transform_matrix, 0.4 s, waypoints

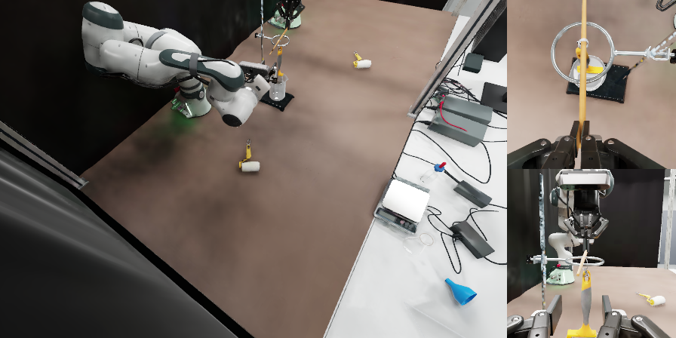R 369 -380 295, -18 98 0, 98 18 -1, 48. L 320 -141 340, 4 -25 -97, -98 -18 0, 6. Camera 844 -1138 868, -35 42 -84, 83 56 -6
right matrix: 0.005 0.984 -0.177 0.369 0.002 0.177 0.984 -0.380 1.000 -0.005 -0.001 0.295; gripper: 0.048
left matrix: 0.177 -0.983 0.044 0.320 -0.950 -0.182 -0.254 -0.141 0.258 0.004 -0.966 0.340; gripper: 0.006

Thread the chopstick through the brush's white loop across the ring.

left matrix: 0.178 -0.983 0.040 0.320 -0.951 -0.182 -0.249 -0.140 0.252 0.007 -0.968 0.340; gripper: 0.038
